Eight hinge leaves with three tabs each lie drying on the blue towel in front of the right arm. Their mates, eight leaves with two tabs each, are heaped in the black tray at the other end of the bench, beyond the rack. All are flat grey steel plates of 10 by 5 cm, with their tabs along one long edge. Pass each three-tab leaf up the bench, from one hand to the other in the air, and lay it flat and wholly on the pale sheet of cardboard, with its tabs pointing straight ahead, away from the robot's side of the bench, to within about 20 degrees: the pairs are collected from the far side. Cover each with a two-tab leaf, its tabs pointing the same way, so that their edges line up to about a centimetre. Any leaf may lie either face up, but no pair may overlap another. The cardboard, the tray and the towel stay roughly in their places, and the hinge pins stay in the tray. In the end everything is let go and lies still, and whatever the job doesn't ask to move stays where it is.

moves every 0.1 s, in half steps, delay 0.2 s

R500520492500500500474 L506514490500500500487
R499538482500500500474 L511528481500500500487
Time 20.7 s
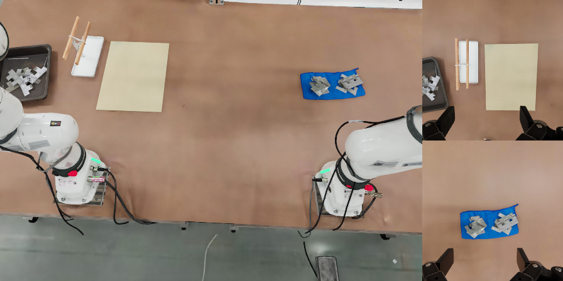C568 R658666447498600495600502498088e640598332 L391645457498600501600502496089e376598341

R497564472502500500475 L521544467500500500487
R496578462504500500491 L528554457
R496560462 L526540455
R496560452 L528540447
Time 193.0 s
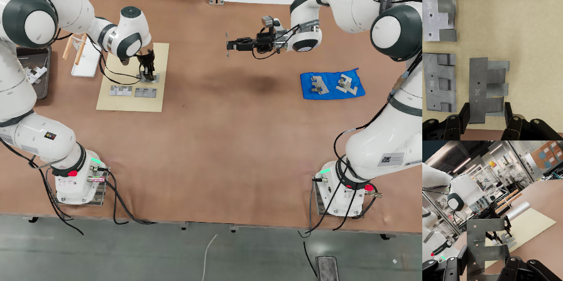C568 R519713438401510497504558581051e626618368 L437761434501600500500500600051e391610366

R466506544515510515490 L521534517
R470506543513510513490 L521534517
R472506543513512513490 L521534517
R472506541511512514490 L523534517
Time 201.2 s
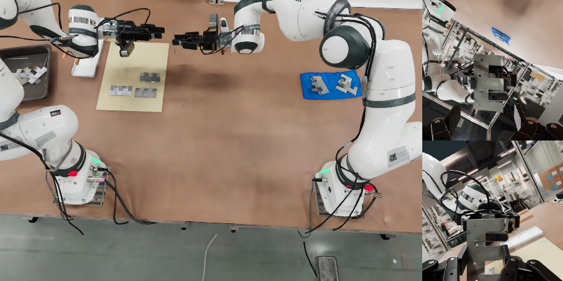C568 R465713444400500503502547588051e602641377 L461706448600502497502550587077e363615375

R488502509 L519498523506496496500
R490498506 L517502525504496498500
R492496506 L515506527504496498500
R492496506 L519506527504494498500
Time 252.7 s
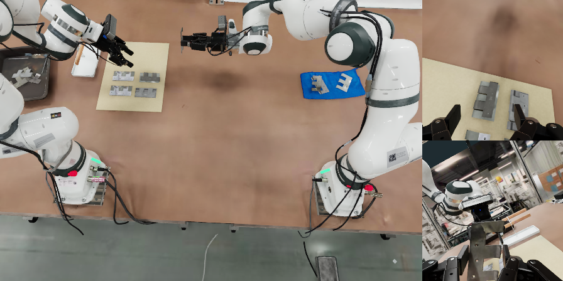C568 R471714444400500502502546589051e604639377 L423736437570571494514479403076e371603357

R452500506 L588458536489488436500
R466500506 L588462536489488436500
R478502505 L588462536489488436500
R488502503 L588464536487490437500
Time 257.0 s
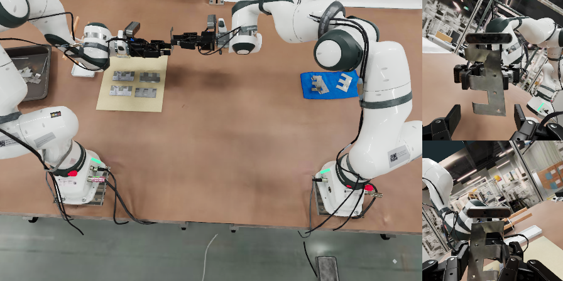C568 R463714445400501503503548587051e599643377 L466723441600499494495452413076e362625385

hold
L498498502500500500460
L498498502500500500460
L498500500500500500460
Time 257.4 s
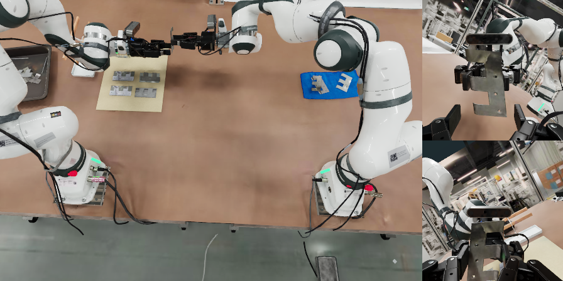C568 R463714445400501502502548588051e599643377 L466723441600499495495452412076e362625385

L498500500500500500473
L500500498500500500481
L500500498500500500481
L500500498500500500481
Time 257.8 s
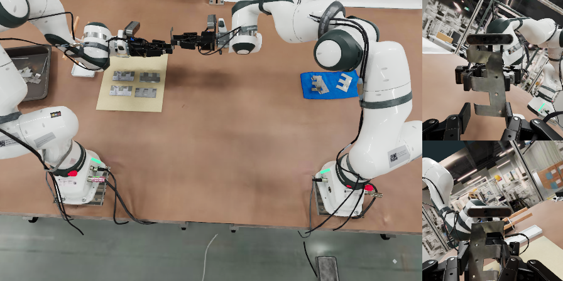C568 R463714445400501502502548588051e599643377 L466723441600499495495452412051e362625385

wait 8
R500500500500500500514
R500500500500500500511
R500500500500500500511
R500500500500500500505
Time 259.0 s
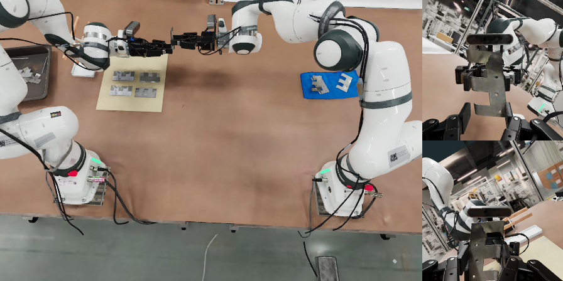C568 R463714445400501502502548588058e599643377 L466723441600499495495452412051e362625385

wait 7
R512500499 L478498499
R526500499 L458498500500500502490
R542500498498500498500 L432502503507500518490
R558500495496500494500 L414504502513502531490
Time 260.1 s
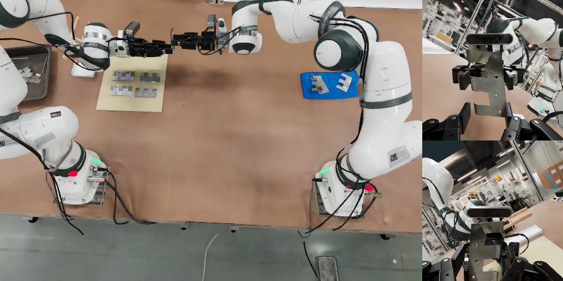C568 R464714446400500503503548587062e600643377 L465723442600499496496452412051e361625384

R572500491491500488500 L404504498518506545490
R581498484487498485500 L402502492520510553490
R589496480485498481500 L403502490519510557490
R595498476485500477500 L405504490517510557490
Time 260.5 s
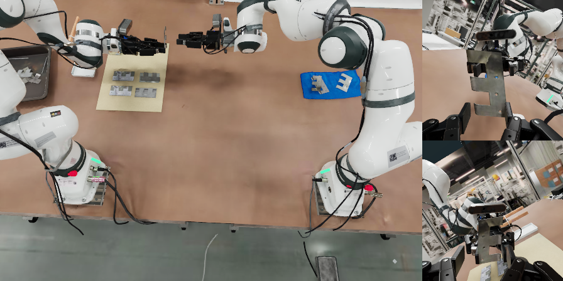C568 R471715447400503503504551586062e603639377 L455726445599513498504458409051e361621380

R597500474483502475500 L406508492517512557490
R599504472483502473500 L406512494515512557490
R599508472483504473500 L408514498515512557490
R599510472483504473500 L408516500515512557490
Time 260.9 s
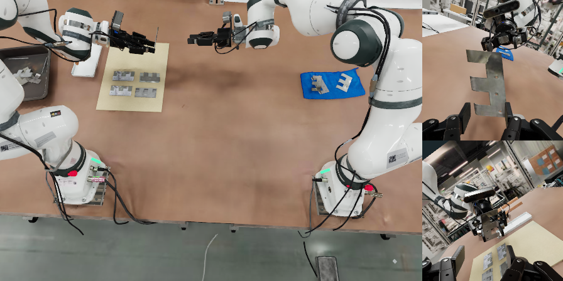C568 R484715447401513502509558581062e609631374 L442729447592538498510470405051e364612371

R597510472485506473500 L410516502513512557490
R597510472485506473500 L408514504513512557490
R597510472485506473500 L408512506513512557490
R597510470483506475500 L408512508513512557490
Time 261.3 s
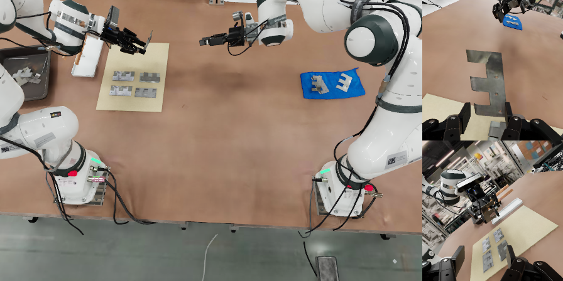C568 R497717445403525502518563576062e613623369 L431733449579561497512480403051e368608366

R597508472485508475500 L406512510511514558490
R597508472485508475500 L406510510510514556490
R595508472485508475500 L406510512510512556490
R595508472485508475500 L407512516510512556490
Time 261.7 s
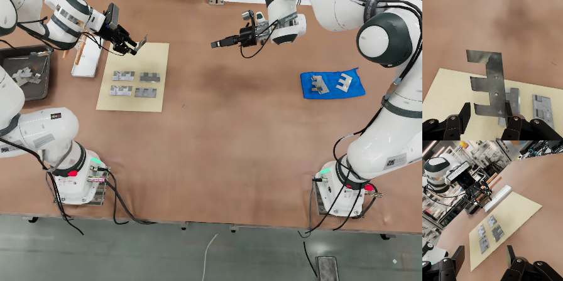C568 R509719442407537501527567569062e617617363 L419737451561580497509490401051e370606363

R595508472485510475500 L409516514510512556490
R595508472487510475500 L409518514510514556490
R593506472487510477500 L413524514508514556490
R593506472487510477500 L417530516508514556490
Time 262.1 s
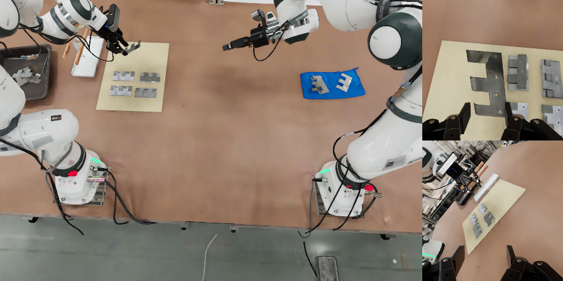C568 R524721440413549501539568562062e620611357 L406742454535594498502497400051e372606363

R593504472487512477500 L425542517508514554490
R593504474487512477500 L435554519508514554490
R593504474489512476500 L449568518506510540490
R591504474489512476500 L461578518503506528490
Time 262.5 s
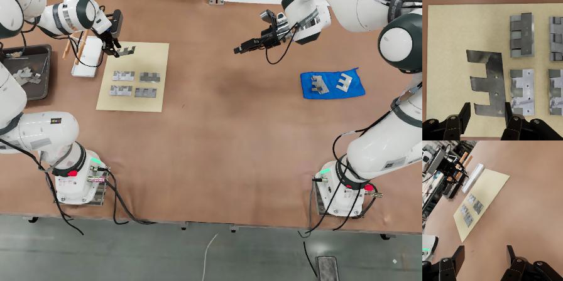C568 R537723437419559500550568554062e623607352 L396749455509600500494500400051e374608365

R589502474489512476500 L469576517503502516490
R585502476491512478500 L473572519503500512490
R581500476491512480500 L477556521502498508490
R573500479493512482500 L481542523502498508490
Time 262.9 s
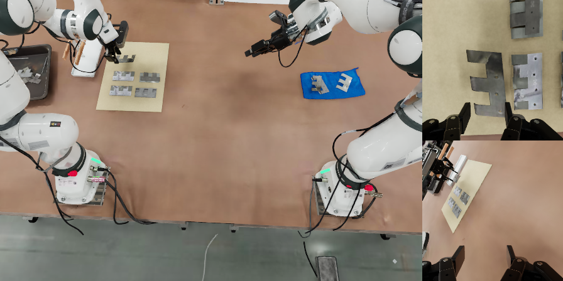C568 R548725435426567500559565548062e625605348 L394759454504600500492500400051e375611370

R555498482495508486500 L481524525502500508490
R547496484497508488500 L483512527502500508490
R541496486497506488500 L483506527504500508490
R537496486498506490500 L483504527504500508490
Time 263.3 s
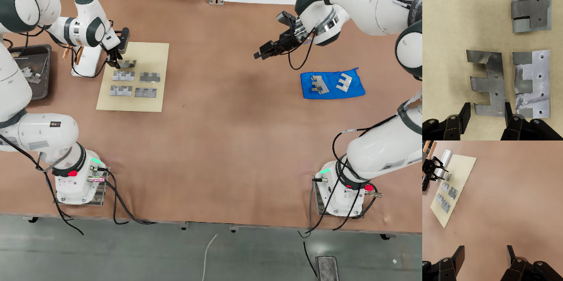C568 R557726433431573500566562542062e627603344 L394765454504600499492500400051e375614375

R532494489500506492500 L481504525504500508490
R530494491500506494500 L481504523502498508490
R528494491500504492500 L481504523502498508490
R528494491500504492500 L483504523502498508490
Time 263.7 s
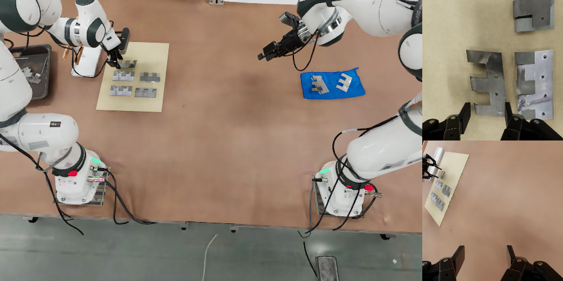C568 R560727432434575500569561540062e627602343 L394766454504600500492500400051e375615375

R528494491500504492500 L483504523502500508490
R526492491500504494500 L483504525502500508490
R522492491502504496500 L483504525502500508490
R516490493 L483502525504500508490
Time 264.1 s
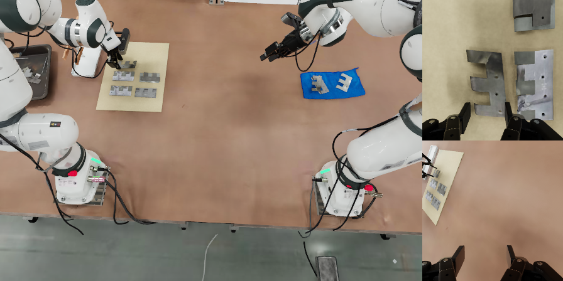C568 R563728432436577499571559538062e628602342 L394766454504600499492500400051e375615376

R512490493 L483500525504500508490
R510490494 L483500525504500508490
R510490494 L483500523502500510490
R510490496 L483500521502500510490
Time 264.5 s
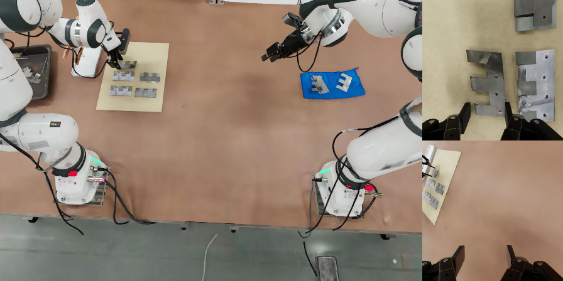C568 R564728432436577500572559537062e628601341 L394766454504600500492500400051e375615376

R508490496 L483500521502500508490
R506492496 L483500521502498508490
R506494496 L481500523502498508490
R504494498 L481500523502498508490
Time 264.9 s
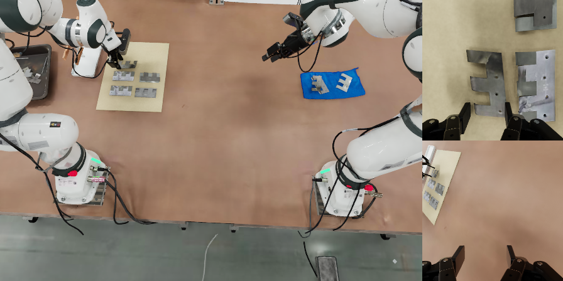C568 R565727431437577500572559538062e628601340 L394766454504600500492500400051e375615376

R504494498 L481500523502500508490
R504494498 L481500523502500508490
R504494498 L483500523502500508490
R504494498 L483500523502500508490
R504494498 L483500523502500508490
R502494498 L483500523502500508490
R502496498 L483500523502500508490
L485500519502500506490
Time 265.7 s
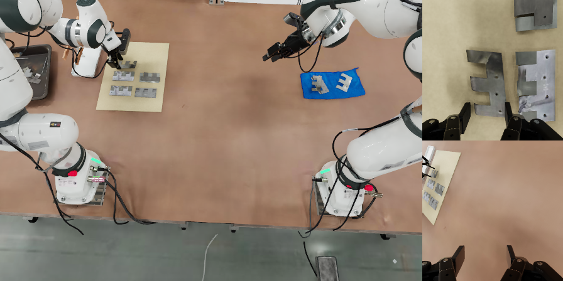C568 R565726431437578501572558538062e628601339 L394766455503600500492501400051e375615376

L491500512
L494500504
hold
hold
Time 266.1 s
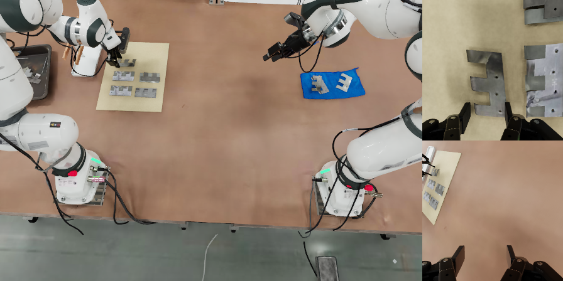C568 R565726431437578501572558538062e629600339 L392767457501600501492501400051e375616377

hold
hold
hold
hold
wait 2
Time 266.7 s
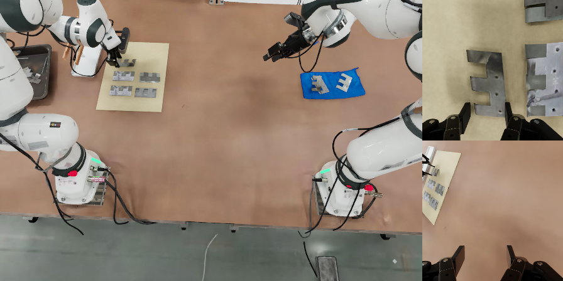C568 R565726431437578501572558538062e629600339 L392767457501600502492502400051e375616377

L500498498498500500514
L500498498498500500513
L500498498500500500513
L500498500500500500507
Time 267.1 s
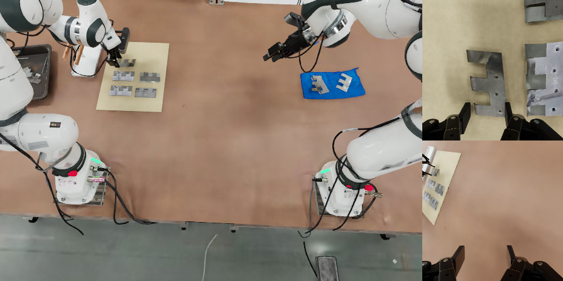C568 R565726431437578501572558538062e629600339 L392767457500600501492501400056e375616377

hold
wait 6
R518506497498502494500 L500480498
R536508494496506490500 L500462498
R563514487491510484500 L496432496500496500500
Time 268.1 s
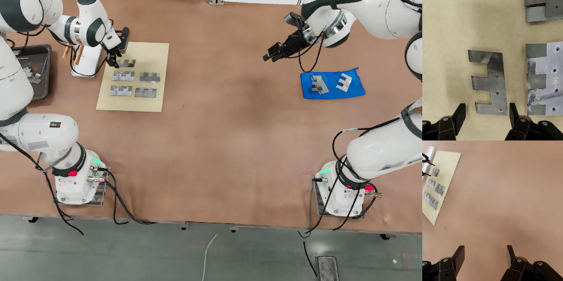C568 R566726431437578501573558537062e629600339 L392766457500600501492501400064e375615376

R581514480491514478500 L492406492500492500500
R567508481493510484500 L494416490500492500500
R571500477493512484500 L487412485500490498500
R579498472493512482500 L481412479500488496500
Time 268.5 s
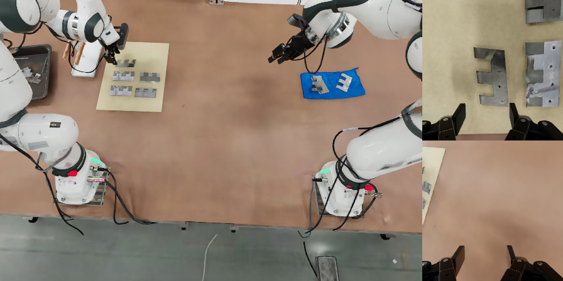C568 R576730430446584500580552530062e630600338 L390757459498600501494501400064e375612372

R579498472495512480500 L479420473500488494500
R587498470495514478500 L475414469500486494500
R591500468495516478500 L474410465500486492500
R583500468495516480500 L478416463500486492500
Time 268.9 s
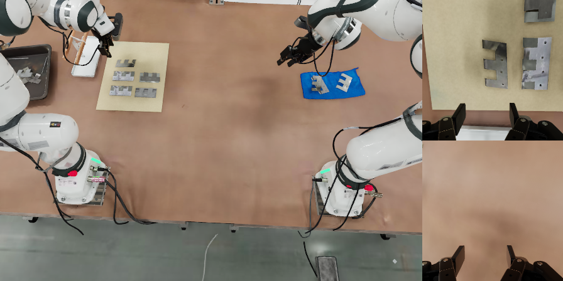C568 R586732428454589500586545524062e631599336 L386747459497600501499501400064e374608365

R587502468495516480500 L472414461500486492500
R591502468495516478500 L468414461500486492500
R583502470495514480500 L470424463500488492500
R587502470497516480500 L458428462502488492500
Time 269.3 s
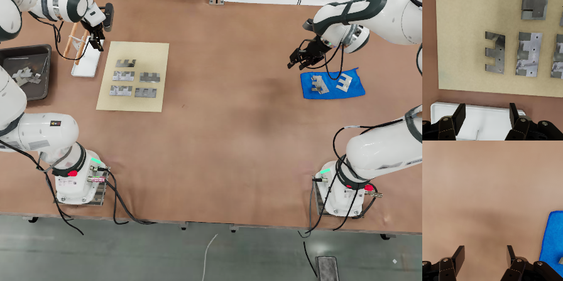C568 R599734425464593500592535515062e633598333 L381735457497600500506501400064e374603357

R589502470497516478500 L450434458502488492500
R583502470497516480500 L452444458502488490500
R581502470497516480500 L444450456502490490500
R581502470499516480500 L438454457502490490500
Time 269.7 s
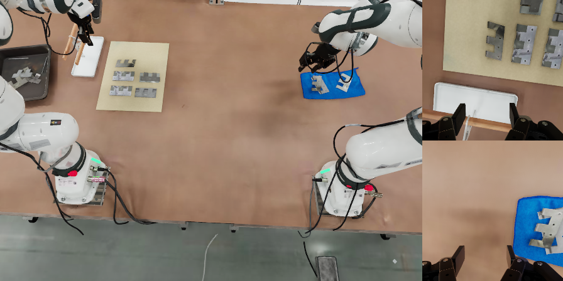C568 R611736423475597499597525506063e634598330 L372725455496600500513501401064e373601349

R573500473499514482500 L444462458502492490500
R571500473501514482500 L438468459502490490500
R569500473501512484500 L436474457502490490500
R561498475501512486500 L442478461502492490500
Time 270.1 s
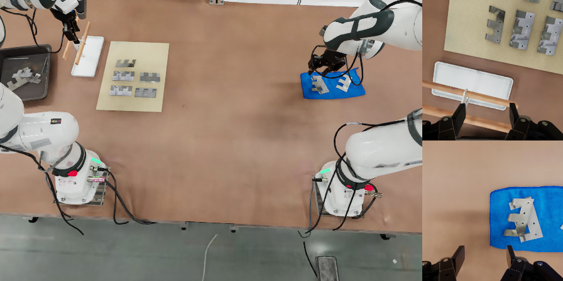C568 R623738420486599499599514498063e635597329 L361719451496600500519500402064e371599344

R559498475501510486500 L438484459504492490500
R557496477501510486500 L436486459504492490500
R549496480501510488500 L444490460504492490500
R543496480502508490500 L440492461504492490500
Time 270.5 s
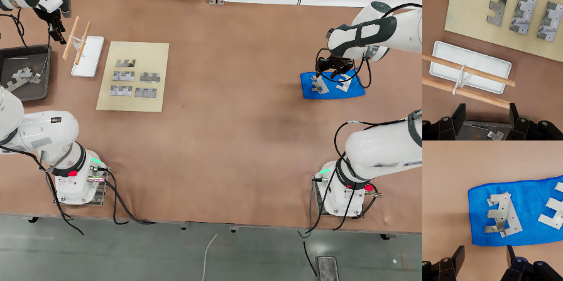C568 R631740419494600499600506492063e636597328 L348717448496600499525500403064e370598341

R541496480502508490500 L438494461504490490500
R535494480502506492500 L444496464504492492500
R525492483502504494500 L440500465504492492500
R515490485 L436502465504492492500
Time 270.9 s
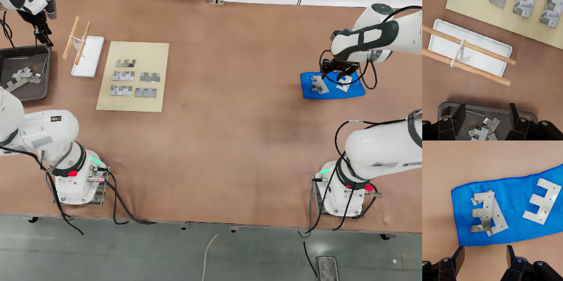C568 R637741417499600499599501488063e637597327 L336717444496600499531500405064e368598340

R509490488 L442504467504492492500
R506490490 L436510467506492492500
R506490490 L435514469506492492500
R506490490 L441518475506492492500
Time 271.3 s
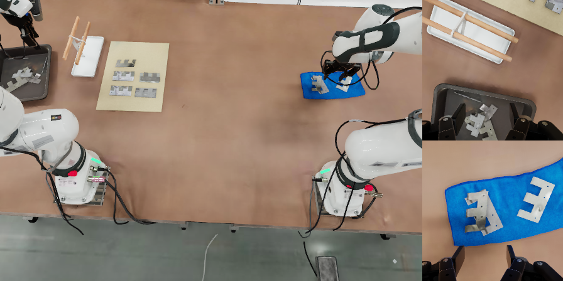C568 R638741417500600498599500487063e637597327 L323717438497600498538499407064e366598339

R506490490 L437524479506492494500
R506490490 L433532483506492494500
R506490490 L437534489506492494500
R504492492 L432540491506492494500
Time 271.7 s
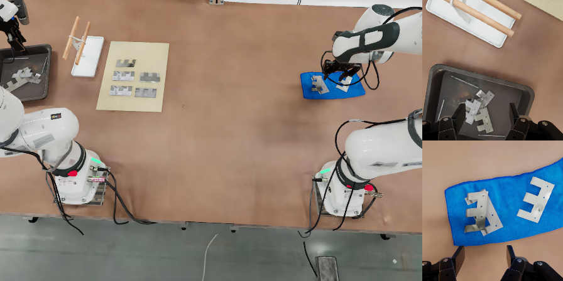C568 R639740417500600499599500487063e637597327 L313718434497600498542499409064e364598339

R500496494 L426542493506492494500
R498498496 L432538499508492494500
L426542501508492494500
L424544501508490494500
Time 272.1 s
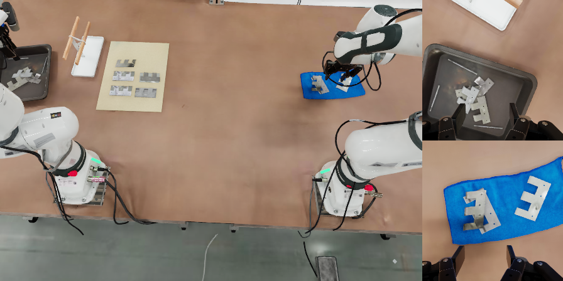C568 R639739415500600500599500487063e637597325 L301723429497600497548499412064e361600343

L430544503508492494500
L426548501508490494500
L424552501506490496500
L436544505506492496500
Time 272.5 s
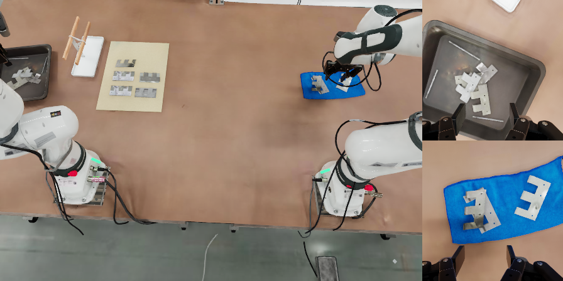C568 R639739415500600500599500487063e637597324 L290728426498600497553499415064e357602347

L436546505508492496500
L440544507508492496500
L448538508508494496500
L452536506508496496500
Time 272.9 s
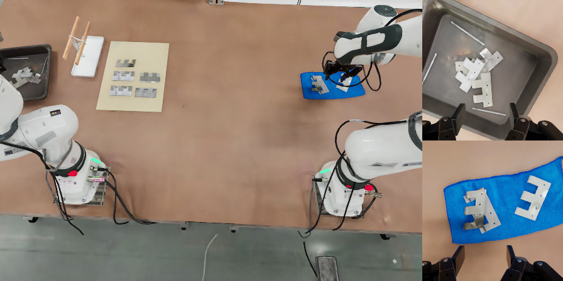C568 R639739415500600500599500487063e637597324 L282733424498600497557498418064e354604352

L456532510508496496500
L460528510508496496500
L466526510508498498500
L470522511510498498500
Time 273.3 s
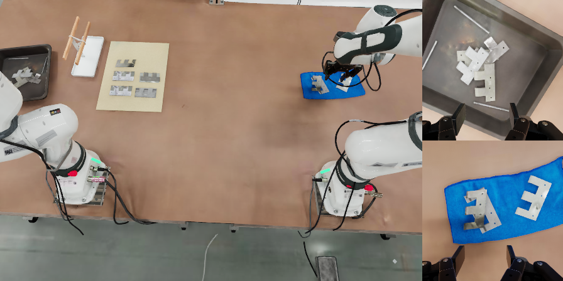C568 R639739415500600500599500487063e637597324 L276737422499600496560497420064e351606355

L474520511510498498500
L476520511510498496500
L476520509508498496500
L474520509508498498500
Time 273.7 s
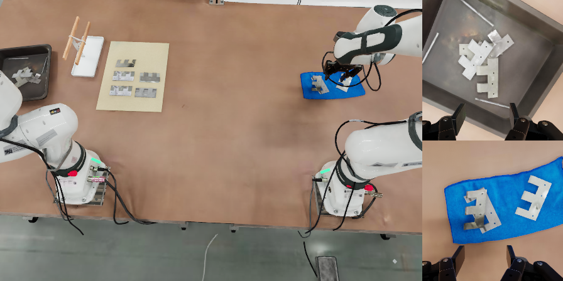C568 R639739415500600500599500487063e637597324 L273739422499600496561498421064e349607357

L480518511508500498500
L487514513508500498500
L491512514510502496500
L491510514510502496500
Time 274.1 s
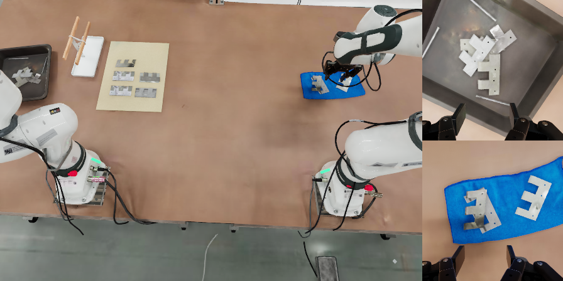C568 R639739415500600500599500487063e637597324 L271740421499600496562498421064e348608358

L491510514510502496500
L493510512508500498500
L493510514508500498500
L495510514508500498500
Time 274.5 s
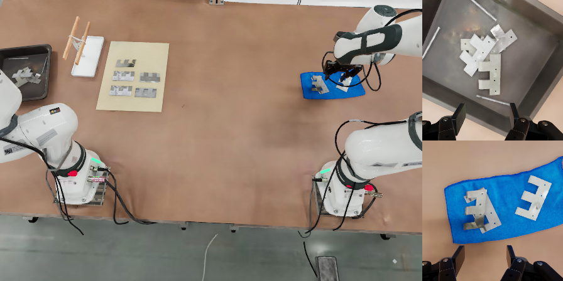C568 R639739415500600500599500487063e637597324 L271740421499600496562498421064e348608358

L495510514508500498500
L495510514508500498500
L495510514508500498500
L495510514508500498500
L494510510508502498500
L494508506
L496504504
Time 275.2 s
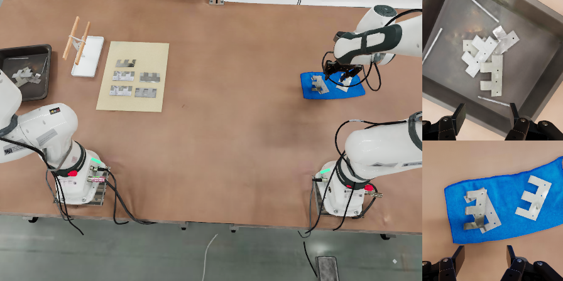C568 R639739415500600500599500487063e637597324 L270741422499600499562500421064e347609358

L500500504
L502500506
L502500506
L502500504
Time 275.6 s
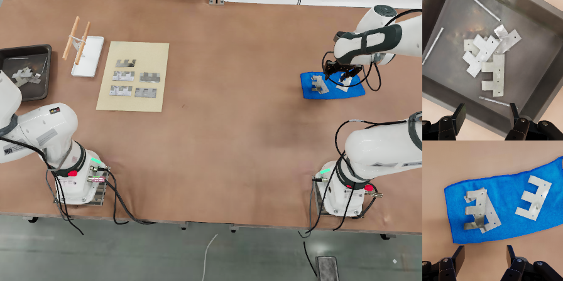C568 R639739415500600500599500487063e637597324 L270742423500600500561500421064e347609359

L502500504
hold
hold
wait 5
R519506511500506500500 L502514498
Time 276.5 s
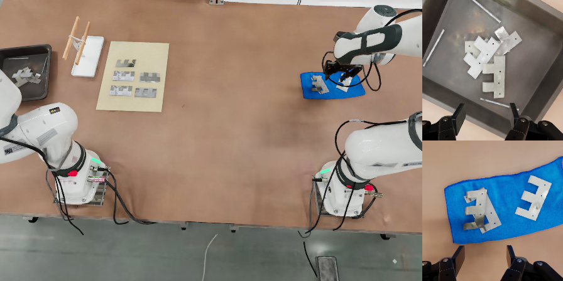C568 R639739415500600500599500487063e637597324 L270742423500600500561500421064e347609359

R537512520500512500500 L504528494502500498500
R562520533500518500500 L506546492502500496500
R580528546498522500500 L505558488502500496500
R570528545498518500500 L505552488
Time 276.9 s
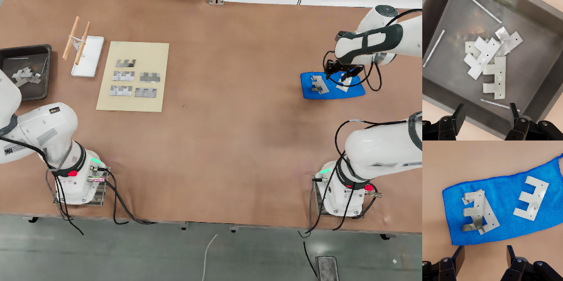C568 R642739416500600501598500483063e637597326 L270744423501600501561501421064e346610360

R572532551498520500500 L508550490502500498500
R573534555498522500500 L510548492502500496500
R570532553496522500500 L512544493
R575542555496522500500 L510546494502500498500
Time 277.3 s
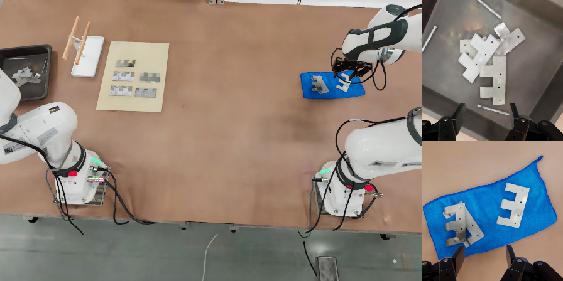C568 R653742421500600501596500472063e640598332 L270752422503600502561500421064e343613363

R577550557496524500500 L508548496
R560548549498520502500 L508538496
R548564542498520502500 L508538496
R534572535498520502500 L508536496
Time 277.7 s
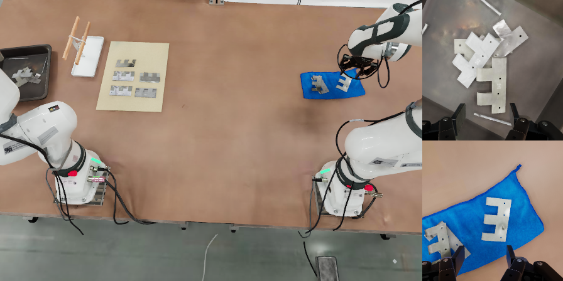C568 R663747427501600501592499462063e642601341 L271759422504600503561500421064e340616365

R519564527498516504500 L506528496
R511562522498512504500 L504524496
R507556518498508504500 L504518498
R505550516498506504500 L504516498
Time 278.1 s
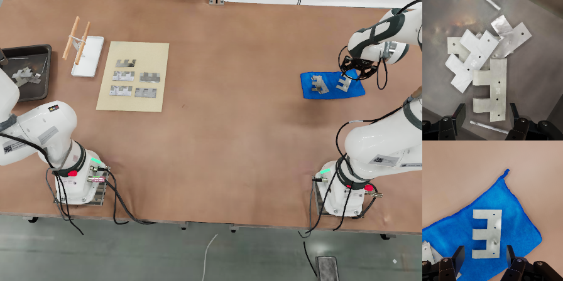C568 R667756429502600500589498455063e644605350 L271764422504600503561500421064e339618367

R503538514 L504510500
R503534514 L502510500
R503530514 L502510500
R501530514 L502510500
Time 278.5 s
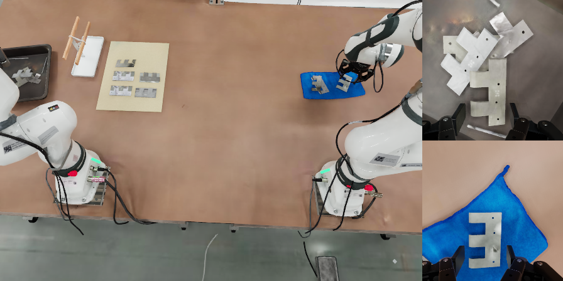C568 R668761429502600499589498454063e645607354 L271766422504600503561500421064e338619368

R501526514 L502508500
R501528514 L500508500
R501528514 L500508500
R499528512 L500508500
